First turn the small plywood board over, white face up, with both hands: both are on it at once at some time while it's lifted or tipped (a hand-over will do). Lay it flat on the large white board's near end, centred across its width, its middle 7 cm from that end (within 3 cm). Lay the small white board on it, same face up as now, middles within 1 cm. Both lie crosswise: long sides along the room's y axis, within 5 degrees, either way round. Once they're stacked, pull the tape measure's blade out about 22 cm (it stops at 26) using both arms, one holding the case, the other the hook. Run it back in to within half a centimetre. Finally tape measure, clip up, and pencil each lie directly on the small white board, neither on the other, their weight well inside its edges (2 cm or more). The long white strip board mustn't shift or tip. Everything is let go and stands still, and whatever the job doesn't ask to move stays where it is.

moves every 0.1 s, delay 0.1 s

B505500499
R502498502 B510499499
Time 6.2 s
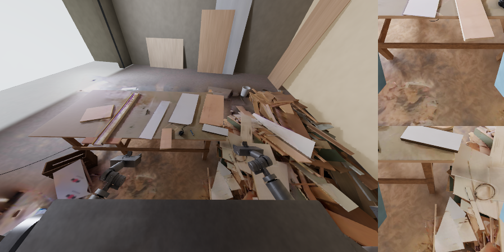C545 R604673368501566575600500499082e608635253 L402684355498566575600503500082e399638238 E500545

R502498502 B515499499
R501498501 B518499500
R501498501 B519499500
B519498500
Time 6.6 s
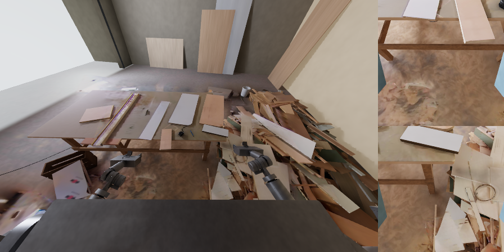C544 R593667369501566575600500498082e597629253 L391678357498566575600503499082e387632239 E500545

B519498500
B519498500
B519498500
B518498500
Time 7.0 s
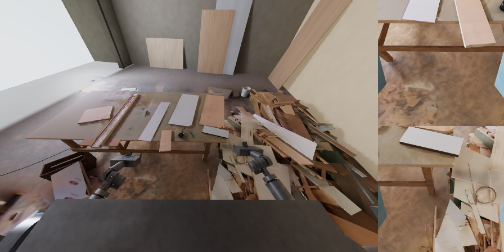C544 R598671369501566575600500499082e602634253 L397683357498566575600503499082e393637239 E500545

B518498500
B518498500
B519498500
B519497500
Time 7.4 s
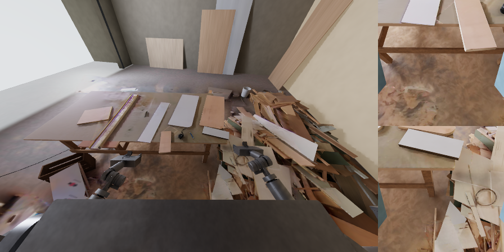C545 R600675368501566575600500499082e605637251 L398686354498566575600503500082e396640236 E500545

B519497500
B519497500
B519498500
B519498500
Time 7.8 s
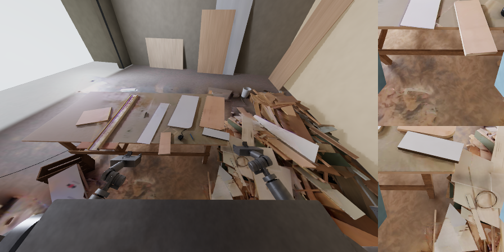C544 R602671369501566575600500498082e606634253 L400683357498566575600503499082e396636239 E500545

B519498500
B518498500
B518498500
B518498500
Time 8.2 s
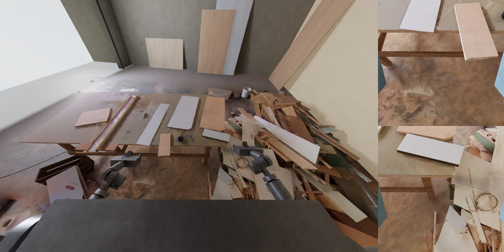C545 R600673372500566575600500500082e606635255 L399684356497566575600503501082e397638238 E500545

B519498500
B519498500
B519497500
B519497500
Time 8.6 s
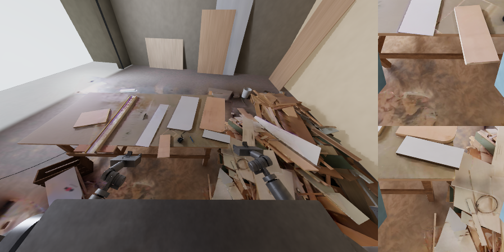C544 R606670367500566575600500500082e611633251 L404682353498566575600503501082e402636235 E500545

B519497500
B519498499
B518498499
B518498500
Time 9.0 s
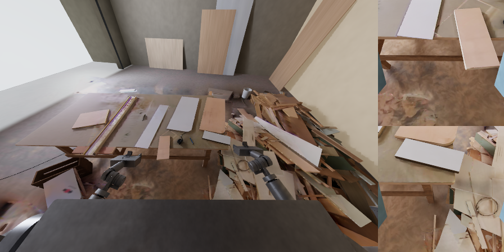C545 R597671368501566575600500499082e602634251 L396683354498566575600503500082e393637236 E500545

B518498500
B519498500
B519498500
B519498500
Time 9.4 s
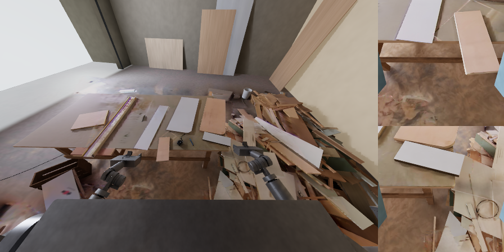C544 R603670373501566575600500499082e607632257 L401681360498566575600503500082e398635242 E500545

B519498500
B519498500
B519497500
B519497500
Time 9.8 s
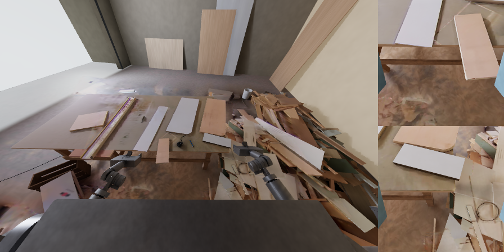C544 R597675366501566575600500499082e602637249 L396686352498566575600503500082e393640234 E500545

B518497500
B518498500
B518498500
B519498500
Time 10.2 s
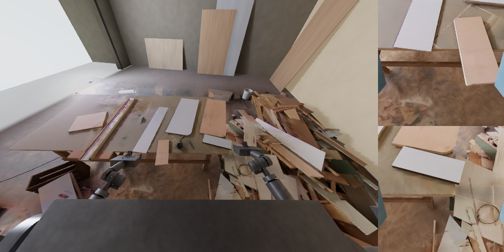C545 R600673366501566575600500499082e604635250 L398684354498566575600503499082e395638236 E500545

B519498500
B519498500
B519498500
B519498500
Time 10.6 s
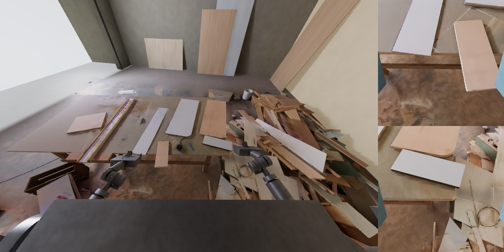C544 R601672371501566575600500499082e606634255 L400683358498566575600503500082e397637240 E500545

B519498500
B519498500
B518497500
B518497500
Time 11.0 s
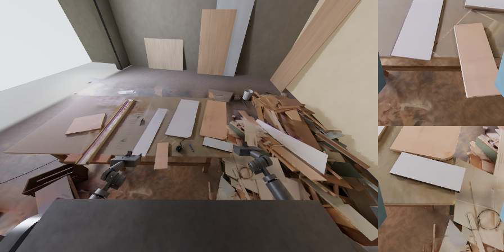C545 R605672368501566575600500499082e610634252 L404683355498566575600503500082e400637238 E500545

B518497500
B519498499
B519498500
B519498500
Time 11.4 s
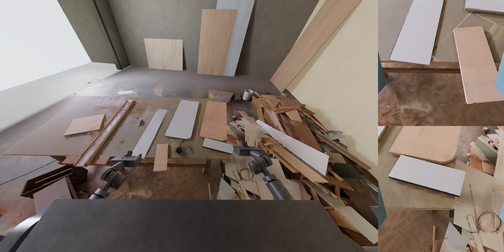C544 R600672370501566575600500498082e604634253 L399683358499566575600503499082e395637241 E500545

B519498500
B519498500
B519498500
B519498500
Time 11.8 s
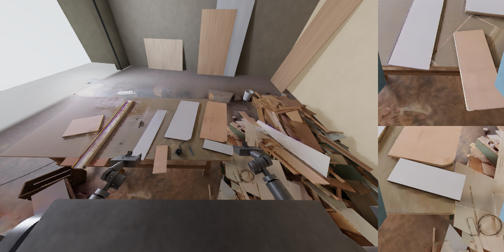C545 R602673370501566575600500498082e606635253 L401684358498566575600503499082e397638240 E500545

B518498499
B518497499
B518497500
B519497500
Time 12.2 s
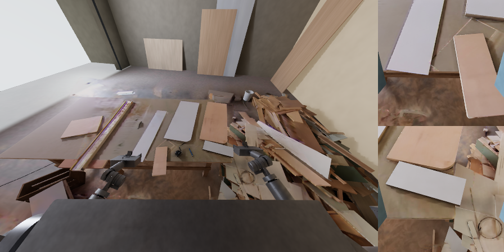C545 R603674372501566575600500499082e608636256 L402685358498566575600503500082e399639240 E500545

B519498500
B519498500
B519498500
B519498500
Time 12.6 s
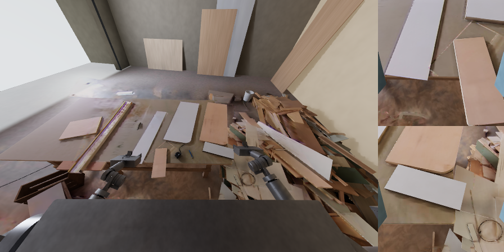C545 R600672369501566575600500499082e604635252 L398684356498566575600503500082e395637238 E500545

B519498500
B519498500
B518498500
B518498500
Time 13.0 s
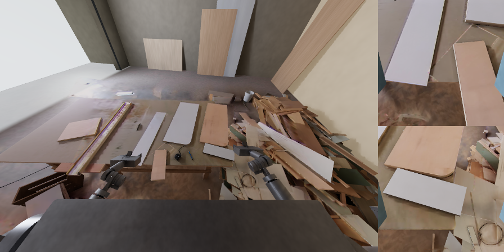C546 R601674368501566575600500499082e605637251 L399686355498566575600503500082e396639237 E500545

B518497500
B519497500
B519497500
B519498500
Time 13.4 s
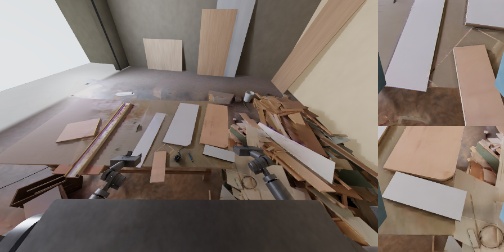C545 R602676365501566575600500499082e607638249 L401688352498566575600503500082e398641234 E500545

B519498500
B519498500
B519498500
B519498499
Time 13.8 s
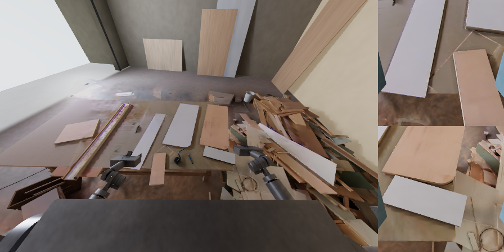C545 R602670370501566575600500499082e607633254 L401682356498566575600503500082e398636238 E500545

B519498500
B518498500
B518498500
B518497500
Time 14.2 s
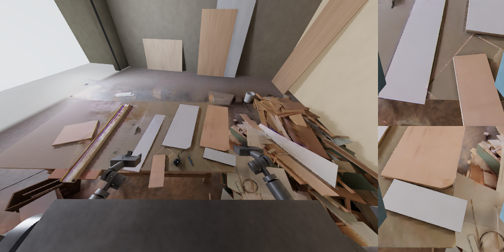C545 R600676367501566575600500499082e605638251 L399687353498566575600503500082e396641236 E500545

B519497500
B519497500
B519498500
B519498500
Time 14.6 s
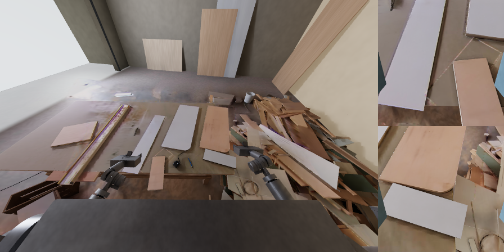C545 R600671372500566575600500500082e606634255 L399683356497566575600503501082e397636238 E500545

B519498499
B519498500
B519498500
B519498500
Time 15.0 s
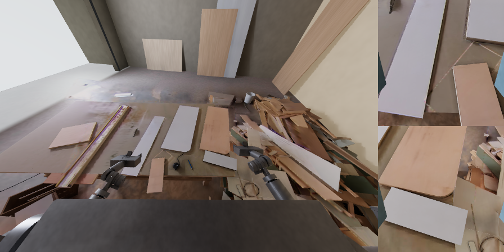C545 R599671369500566575600500500082e605634253 L398683355498566575600503500082e396637237 E500545

B518498500
B518498500
B518498500
B519497500
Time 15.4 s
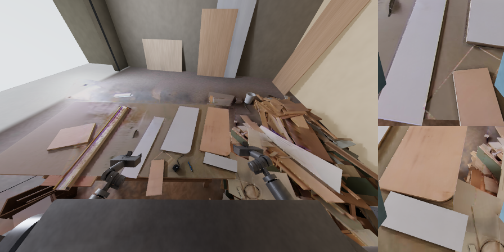C545 R599668373501566575600500499082e604631257 L398680360498566575600503500082e395634242 E500545

B519497499
B519497500
B519498500
B519498500
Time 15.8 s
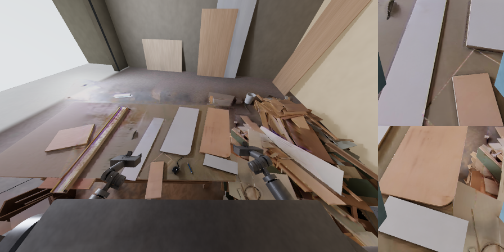C545 R598672367501566575600500498082e602635251 L397684355499566575600503499082e393637238 E500545

B519498500
B519498499
B518498499
B518498500
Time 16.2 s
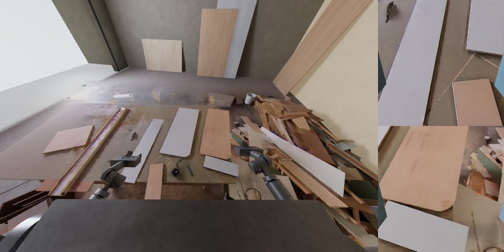C544 R601671370501566575600500498082e605633253 L400682358498566575600503499082e396636240 E500545

B518498500
B519497500
B519497500
B519497500
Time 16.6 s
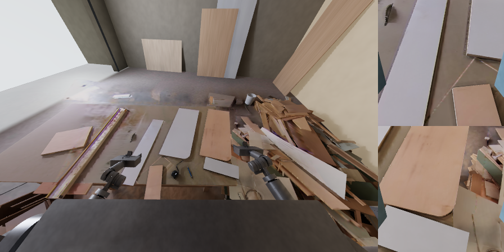C545 R602673370500566575600500500082e607635254 L400684355497566575600503501082e398638238 E500545

B519498500
B519498500
B519498500
B519498500
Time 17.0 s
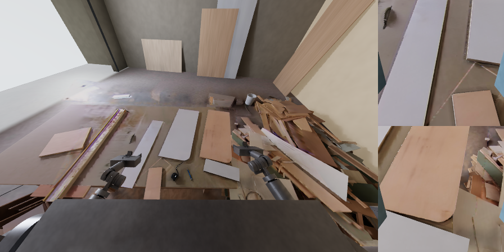C545 R600673371501566575600500499082e605636254 L399685358498566575600503499082e395638240 E500545

B519498500
B518498500
B518498500
B518498500
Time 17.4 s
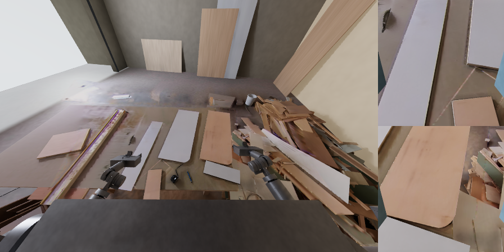C545 R600673368501566575600500499082e604635252 L398684356498566575600503500082e395638238 E500545

B519497500
B519497500
B519497499
B519498500
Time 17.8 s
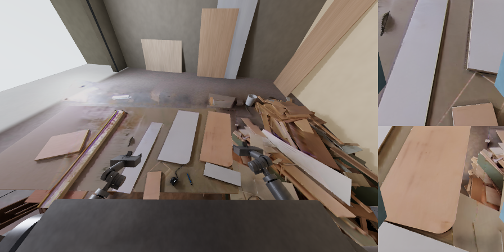C545 R601672370501566575600500499082e605634254 L399683358498566575600503499082e396637240 E500545

B519498500
B519498500
B519498500
B518498500
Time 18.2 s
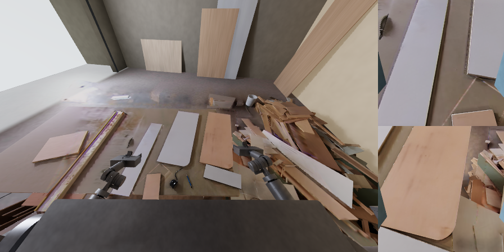C544 R602671368501566575600500499082e607633252 L400682354498566575600503500082e398636236 E500545

B518498500
B518498500
B519498500
B519497499
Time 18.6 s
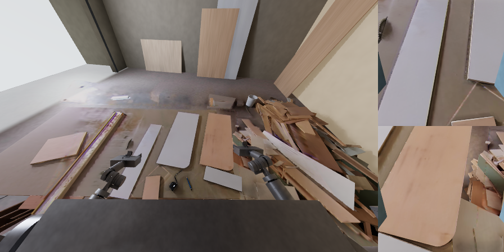C544 R600671369502566575600500497082e602633253 L398683359499566575600503498082e393636242 E500545

B519497499
B519497500
B519498500
B519498500
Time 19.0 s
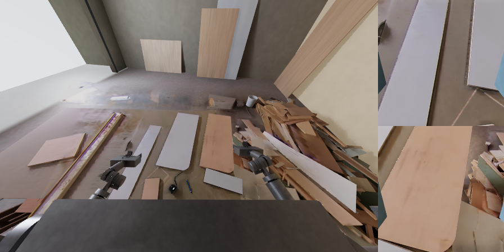C545 R598675370501566575600500499082e603637253 L397686357498566575600503500082e393640239 E500545

B519498500
B513498500
B508498500
hold
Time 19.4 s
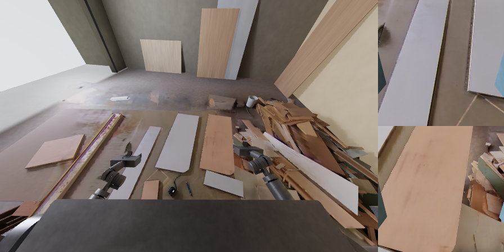C545 R602675366501566575600500498082e606638249 L400687354498566575600503499082e397641236 E500545

hold
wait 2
R498497498499500502500 L501499494501498498500
R496494496498499503500 L503498488501497496500
R491489493497498506500e522495503 L507497474501494491500
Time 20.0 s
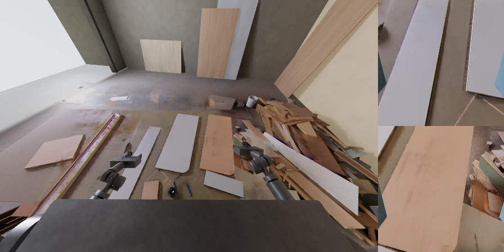C545 R597669367498568573600504499082e607632253 L399682352499565576600498503082e398636231 E500545

R487484490496498509500e529493505 L509496463503491487500
R487478488494497511500 L511496451503489484500
R484475486493496513500 L513495445503487481500
R481473486494496514500 L514495442504486480500
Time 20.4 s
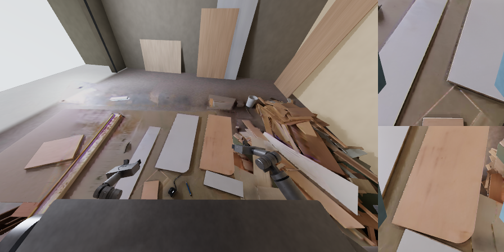C545 R591661362483572567598520503082e614630256 L403679335502561579595475517082e406632214 E500545

R481474486494497514500e525489510 L514495441504486480500
R482473486493497514500e527488510 L513496440503486480500e524466442
R483473485493496513500 L513497440503486481500e521461446
R483474486494496513500 L514495442503487481500
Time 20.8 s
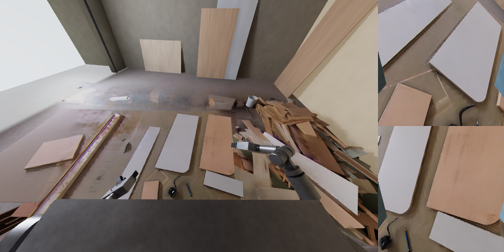C545 R581649355461573556590544505082e621626260 L410676307502554584575444535082e420616188 E500545

R481474485494497514500 L513496440503486481500
R483474486493497514500 L513495440503486481500
R482474486493496514500e506494510 L513495441503486480500
R482473486493497514500 L513495440503486481500
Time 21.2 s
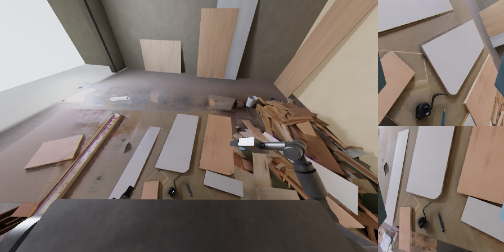C545 R574639349445569547579561504082e623625264 L415672286499549587550424543082e427600173 E500545

R482474486493497514500 L513495442503487481500
R481474486494497514500 L513495441503487481500
R481474485494497514500 L514494442503487481500
R484477487494497512500 L513496449503489483500
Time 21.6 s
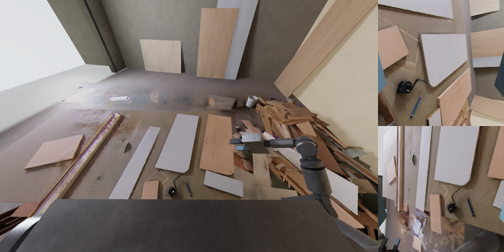C545 R566627342429560537564577500082e623623267 L420669261494544590515412544082e426584164 E500545

R487480489495497511500 L511497457503491486500
R491487493497498507500 L507498471501494491500e479493492
R495493496498499504500 L504499483500496495500e477498494
R498496499 L504499492500498496500
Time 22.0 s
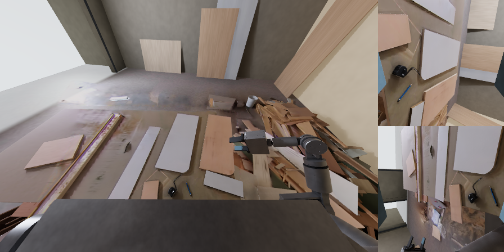C545 R561621338421553532555584498082e622623268 L423668247491542590496409542082e421579160 E500545

L502500498
hold
hold
R500507499e500507500 L500507500e499508500
R500514500e500514500 L500514500e499515500
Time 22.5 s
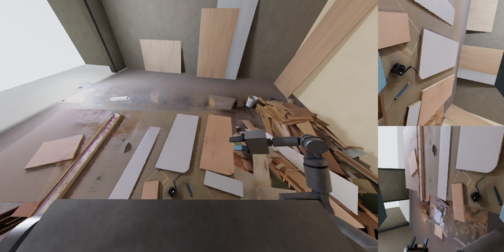C545 R561622338421552531554584497082e622625268 L424669247491543590494410543082e418580160 E500545

R500516500e502519503 L500515501e500517499
R500518500e502521503 L500518500e500520499
R500519500e500520501 L500519500e500519500
R500519500e500518500 L500518500e500519500
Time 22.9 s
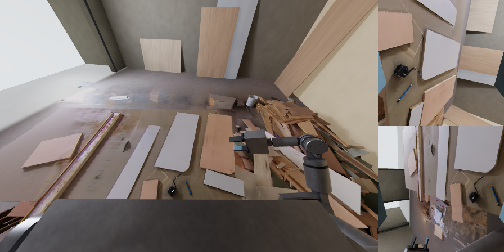C545 R562624336421552532554584497082e623626266 L424671245491543590495410542082e419581158 E500545

R500518500e500518500 L500518500e500518500
R500517499e501520503 L500517500e501518499
R500518500e502521503 L500518500e501519499
R500519501e501519502 L500518500e500519500
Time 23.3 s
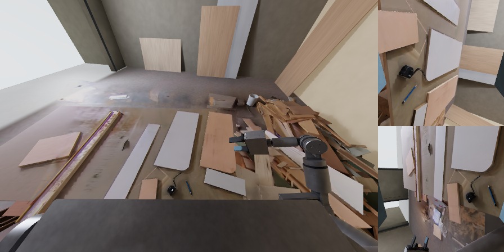C545 R563624339420552530554584498082e624626269 L426671246489543590495410542082e422582159 E500545

R500518501e500518501 L500518500e500519500
R500517499e502520503 L500517501e501518499
R500519500e502521503 L500519500e501520499
R500518500e500519502 L500518499e500519500
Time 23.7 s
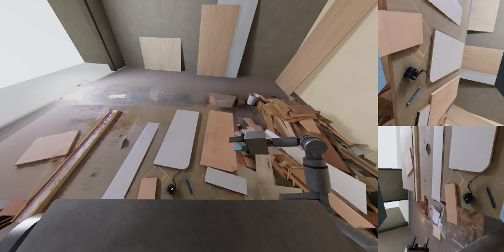C545 R559628336420552531554584498082e620630266 L422675243490543590495410542082e417586156 E500545

R500518500e500518501 L500518500e500519500
R500517500e502519503 L500517501e500519499
R500519500e502521503 L500519500e500520499
R500519500e500519501 L501519500e501519500
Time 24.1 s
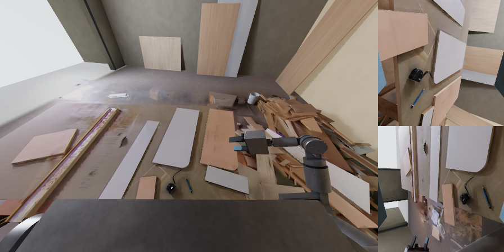C545 R560628336421552532554584497082e620631265 L422675245491543590495410542082e416586159 E500545

R500518500e500518500 L500518500e501519500
R500517500e501519503 L500516500e500518499
R500519500e501521503 L500519500e500520499
R500518500e501519501 L500519500e500520500
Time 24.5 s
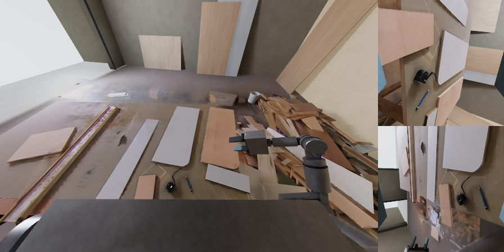C545 R563624336421552531554584497082e624626266 L425671243490543590495410542082e421582157 E500545

R500518500e500518501 L500518500e500519500
R500518500e500518500 L500518500e501518500
R500518500e500518500 L500518500e501518500
R500518500e500518500 L500518500e500518500
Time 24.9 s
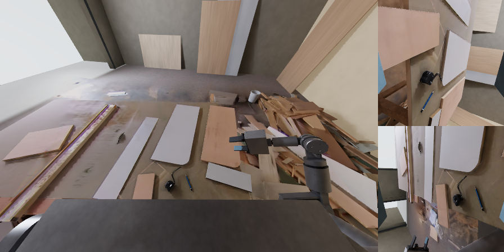C545 R562625337421552532554584497082e623628267 L425672246491543590495410542082e419583159 E500545

R500518500e500518500 L500518500e500519500
R500518500e500518500 L500518500e500518500
R500518500e500518500 L500518500e500519500
R500518500e500518500 L501518500e500519500
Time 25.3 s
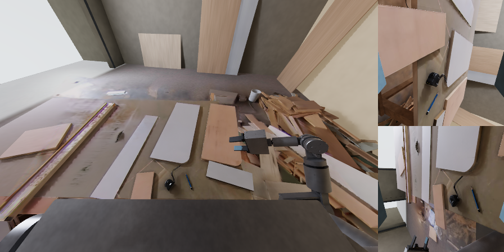C545 R562628332421552533554584496082e621631261 L423675243492543590496410542082e416586156 E500545

R500518500e500518500 L501518500e500518500
R500518500e500518500 L500518500e500518500
R500518500e500518500 L499518500e500518500
R500518500e500518500 L500518500e500518500
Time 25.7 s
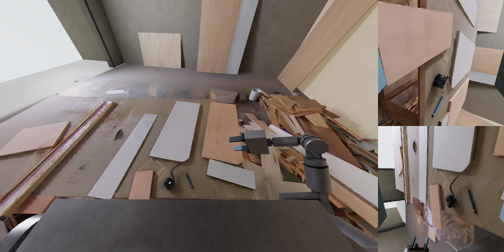C545 R563624338420552531554584498082e624627268 L426672245490543590495410542082e421582158 E500545

R500518500e500518500 L500518500e500518500
R500518500e500518500 L500518500e500518500
R500518500e500518500 L500518500e500518500
R500512500e500512500 L500511500e500512500
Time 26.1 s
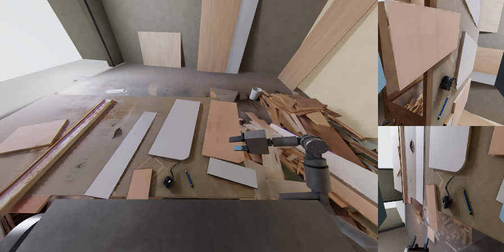C545 R567628340421552532554584497082e627630270 L429675249491543590495410542082e423585162 E500545

R500506500e500506500 L500506500e500506500
R500503500e500503500 L500503500e501504500
R500503500e501503501 L500503500e501504500
R500503500e501504501 L500503500e500504500
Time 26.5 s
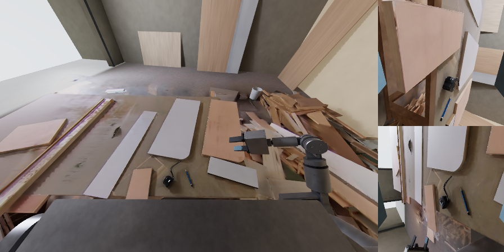C545 R562622336421552531554584497082e623625267 L425670244490543590495410543082e420580157 E500545

R500503500e501505502 L500503500e500504499
R500503500e501506502 L500503500e501504499
R500503500e502506503 L500503500e501504499
R500504500e501505501 L500504500e500505500
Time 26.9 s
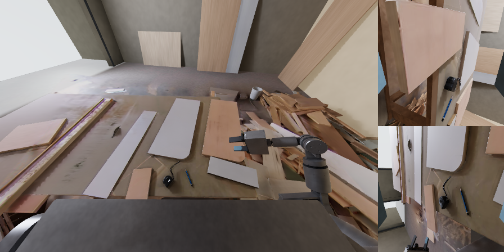C545 R563620340421552531554584497082e624623269 L426668247490543590495410543082e421578161 E500545

R500503500e500503500 L500503500e500504500
R500503500e500504501 L500503500e500504500
R500503500e501505501 L500503500e500504500
R500503500e501505502 L500503500e500504499
